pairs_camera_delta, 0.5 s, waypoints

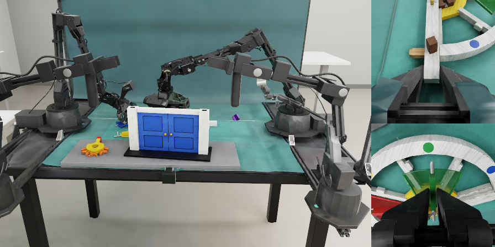R -57 -15 1209, 7 85 53, -92 -16 37, 6. L -177 -6 1294, 83 53 19, -1 37 -93, 19. Camera 477, 0 -93 -36

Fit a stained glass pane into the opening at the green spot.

R: position x=+3 y=+16 z=+5 rotation rx=+0.1 ry=+0.6 rz=-0.8 grip=-6 | L: position x=+0 y=+0 z=+0 rotation rx=+0.0 ry=-0.1 rz=+0.0 grip=-7
